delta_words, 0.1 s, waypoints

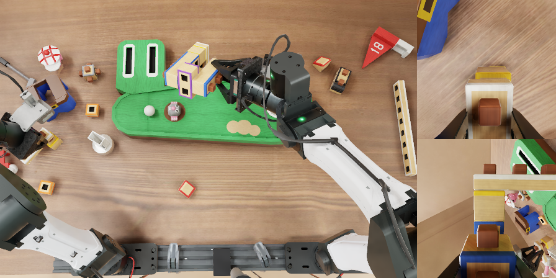R 12 680 352, -76 32 56, -1 86 -50, 31. L -430 846 250, 17 97 18, 80 -3 -60, 31. Camera 907, -1 96 28, 100 1 0

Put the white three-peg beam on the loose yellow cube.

R right 1 down 1 tipaway 0 close 13 L right 2 down 9 near 3 tipnear 1 cw 1 tipright 1 close 12
